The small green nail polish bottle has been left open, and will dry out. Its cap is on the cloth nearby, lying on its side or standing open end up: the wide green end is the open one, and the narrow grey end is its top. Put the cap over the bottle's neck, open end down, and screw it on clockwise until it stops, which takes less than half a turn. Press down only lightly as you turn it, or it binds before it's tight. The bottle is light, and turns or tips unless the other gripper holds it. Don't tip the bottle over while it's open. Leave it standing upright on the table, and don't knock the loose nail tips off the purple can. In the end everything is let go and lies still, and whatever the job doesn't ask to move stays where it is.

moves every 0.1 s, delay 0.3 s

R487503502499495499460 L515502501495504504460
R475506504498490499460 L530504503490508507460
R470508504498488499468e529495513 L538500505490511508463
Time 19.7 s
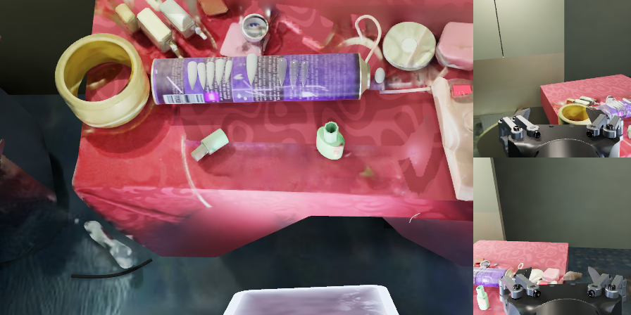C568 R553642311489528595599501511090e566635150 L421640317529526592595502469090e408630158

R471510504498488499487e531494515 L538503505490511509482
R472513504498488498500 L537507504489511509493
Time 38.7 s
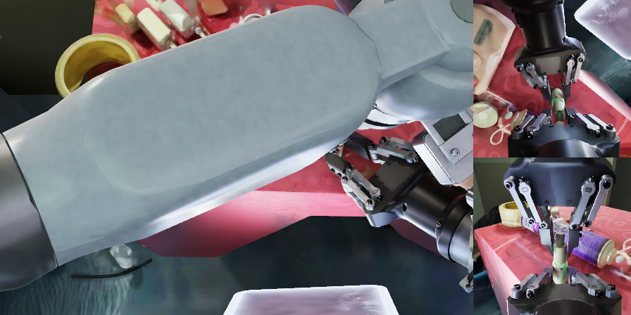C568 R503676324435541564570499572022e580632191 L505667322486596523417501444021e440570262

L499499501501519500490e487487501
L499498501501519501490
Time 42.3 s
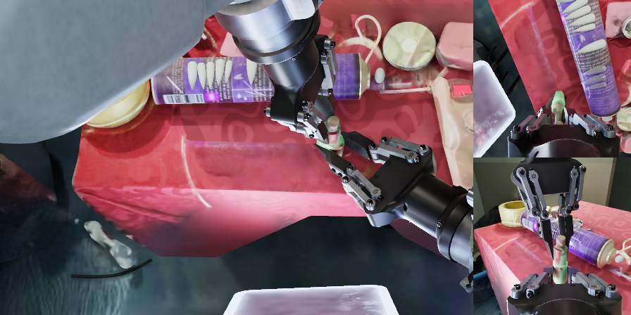C568 R503676324435541564570499572021e580632191 L506668322525596489538501592020e443550264

hold
hold
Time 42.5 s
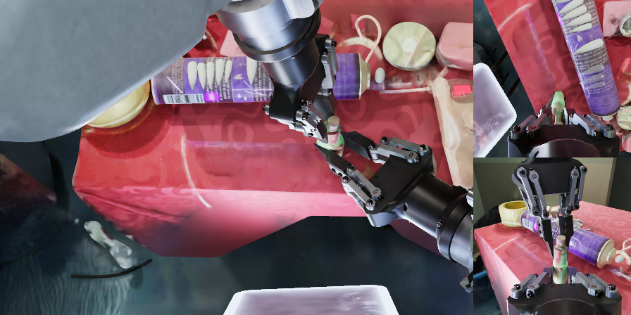C568 R503676324435541564570499572021e580632191 L506668322525596489539501592020e444550264

hold
hold
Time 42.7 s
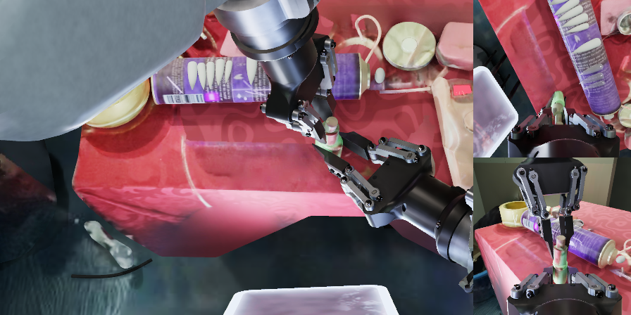C568 R503676324435541564570499572021e580632191 L505668322525596488541501591020e444551264

L501499500500508500490
L501499500500516500490
R502501501 L501499500500518500490
R502501501 L502498499500518500490
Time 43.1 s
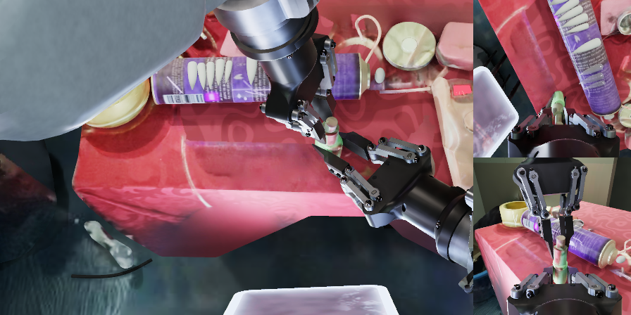C568 R502676324435541564570499572021e580632191 L505668322524596487544501590020e445551264

R502501501 L502498499500519500490e507520498
R503501501 L503498498500519500490
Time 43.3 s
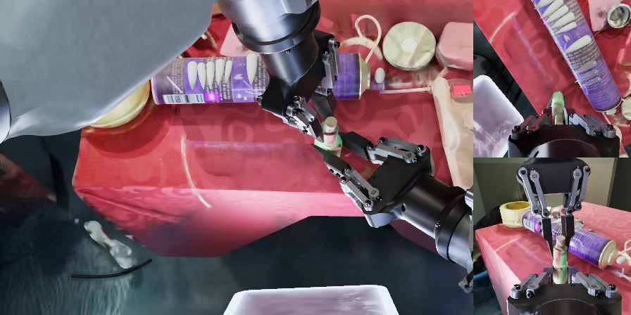C568 R502676324434541564569499572021e580632191 L505668322522596485555501584019e447553264

R504502502 L505498498499509498490
R504502502 L507498497498501497490
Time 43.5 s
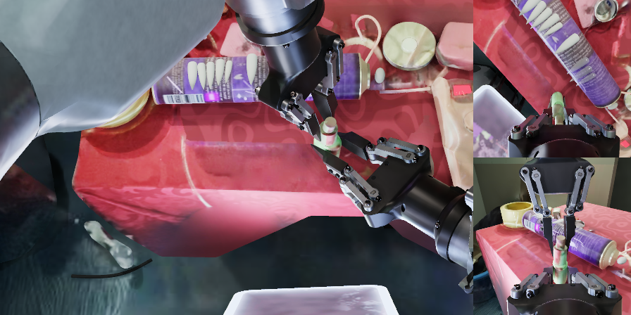C568 R502676324434540563569499572021e580632191 L504668322519597482566501575019e450556264

R504502502 L505498497
R504502502 L505498497
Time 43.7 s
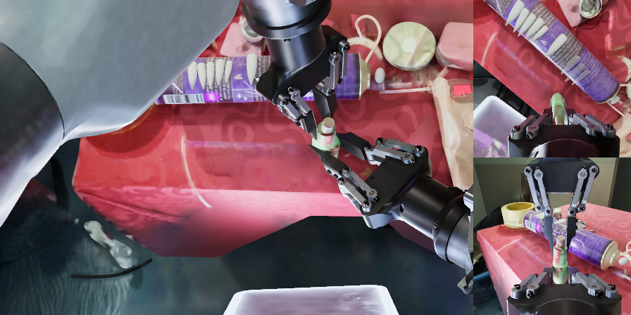C568 R502675324434540563569500572021e580632191 L504668322516597481574501567019e450561264

R504502502 L505498497
R504502502 L505498497
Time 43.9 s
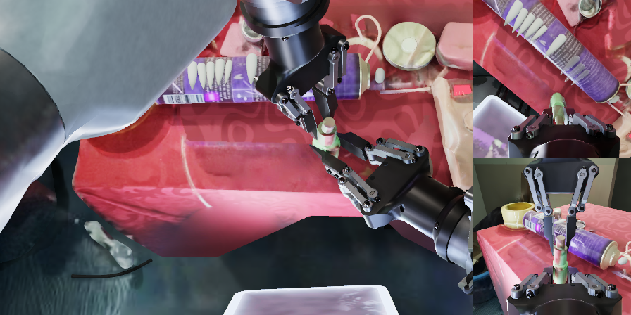C568 R502675324434540563569500572021e580632191 L504668322517597480574501567019e450562264

R504502502 L505498497
R504502502 L505498497
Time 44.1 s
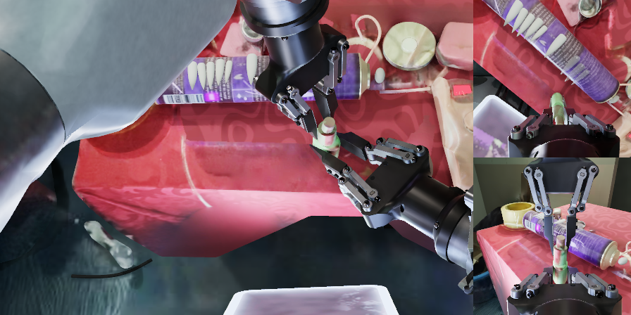C568 R502675324434540563569500572021e580632191 L504668322517596480574501567019e450562264

R504502502500500499526 L505498497500501499524
R504502502500500499526 L505498497500501499524
R504502502500501499522 L504499498500501499520
R501500501500500500506 L500500502500500500505
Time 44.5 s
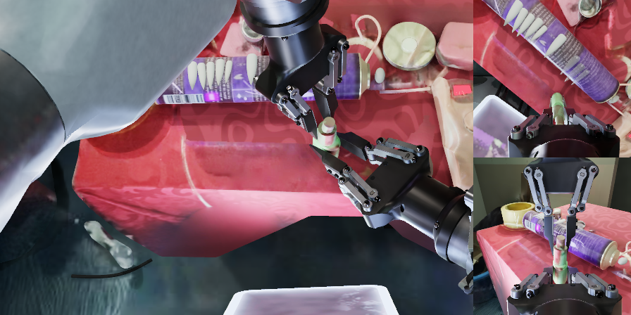C568 R502675324434540563569500572023e580632191 L504668322517596480574501567020e450562264

R500500500 L499500502
hold
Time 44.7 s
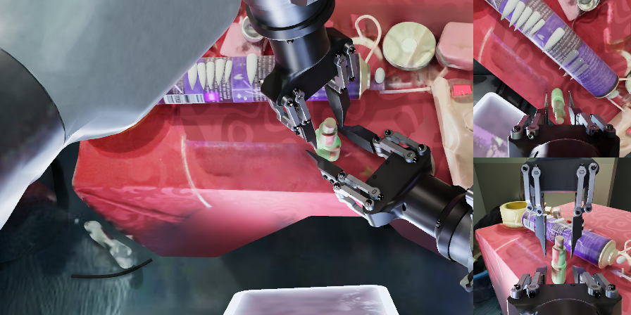C568 R503676324434541564569499572043e580632191 L506667321518596479575501566038e450562264

hold
R508494492 L496486503
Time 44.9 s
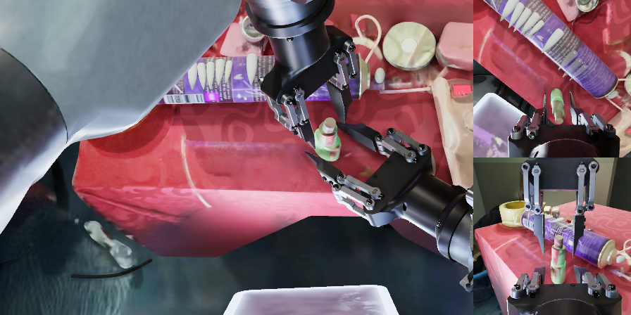C568 R503676324434541563569499572046e580632191 L506667321518596479575501566041e450563264

R516488484 L494471506
R513492488 L497475506
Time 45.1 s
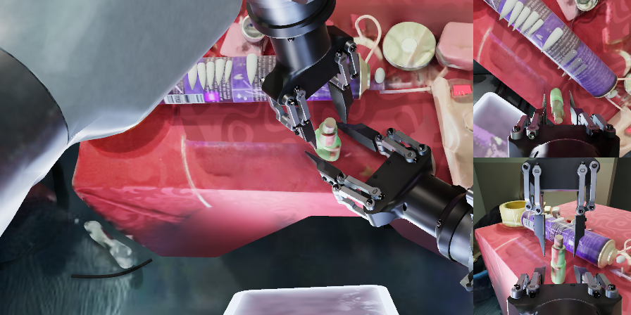C568 R503676324434541563569499572046e581632191 L506667321518596479575500566041e450562264

R510488488 L498474504
R512482485 L497469502
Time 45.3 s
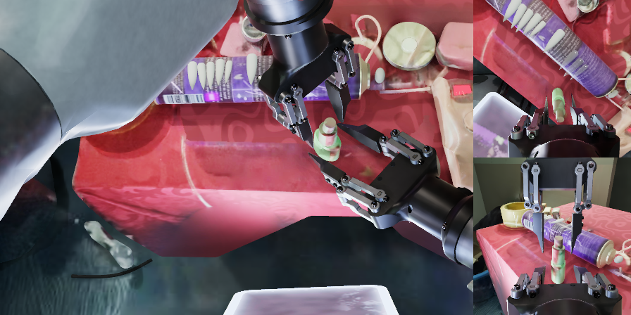C568 R505675322434541563569499572046e582632189 L505664322517596479575501566041e449561264

R513476487 L496460507
R507471491 L496460507
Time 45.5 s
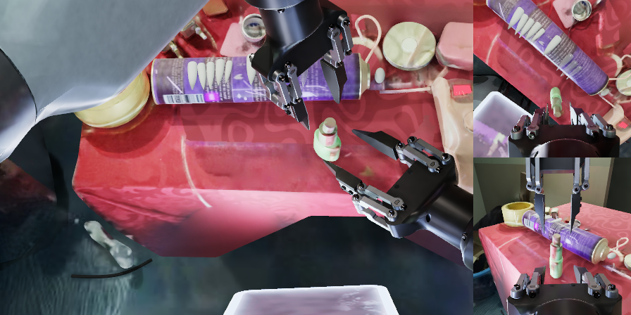C568 R508673320434541563569499572046e585631186 L504659323517596479575501566041e448557264

R502480495 L499477503
R500492498 L501492502
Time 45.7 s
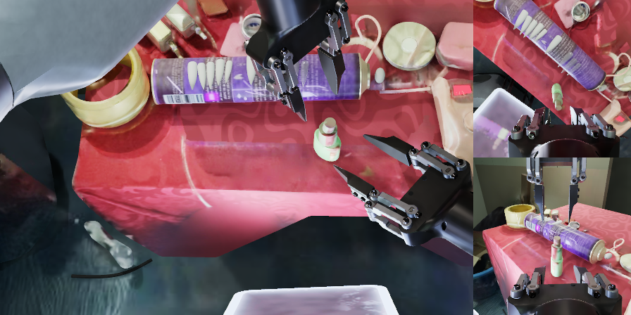C568 R511669317435541563569499572046e588630184 L503652324517596479575501566041e446554264

hold
hold
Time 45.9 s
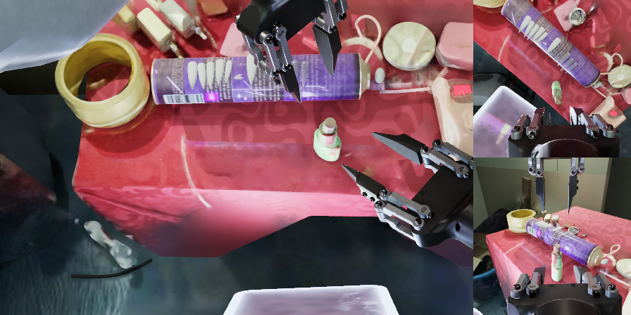C568 R512664316434541564569499572046e590629182 L502645325517596479575501566041e446550264

hold
hold
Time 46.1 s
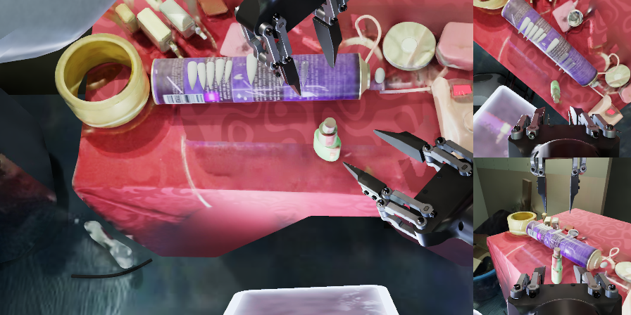C568 R512663316434541564569499572046e590629182 L502644325517596480575500566041e445550264

hold
hold
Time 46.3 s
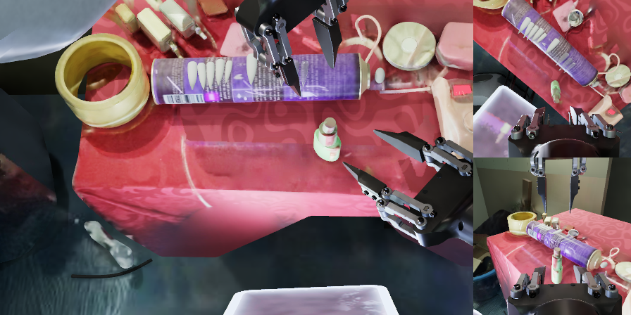C568 R512663316434541564569499572046e590629182 L502644325517596479575501566041e445550264

hold
hold
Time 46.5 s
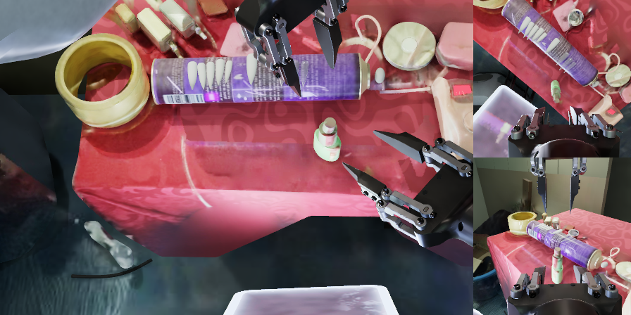C568 R512663315434541563569499572046e590629182 L502644325518596479575501566041e445550264

hold
hold
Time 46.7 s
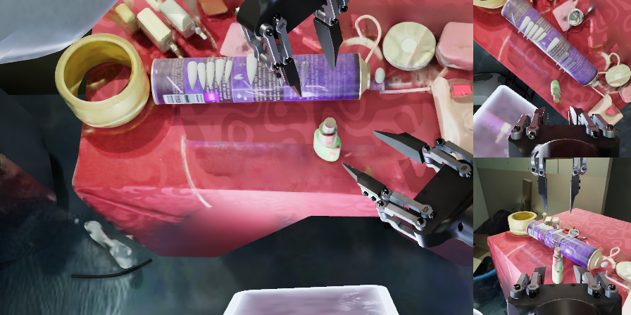C568 R512663315434541563569499572046e590629182 L502644325518596479575501566041e446550264

hold
hold
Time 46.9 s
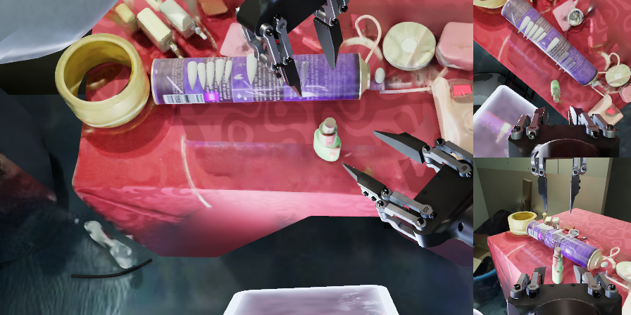C568 R512663315434541563569499572046e590629182 L502644325518596479575501566041e446550264

hold
hold
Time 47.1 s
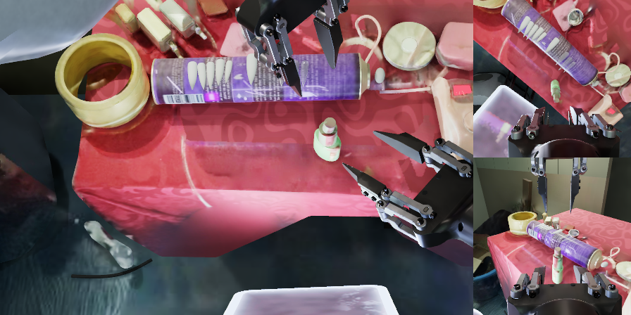C568 R512663315434541563569499572046e590629182 L502644325518596479575501566041e446550264

done
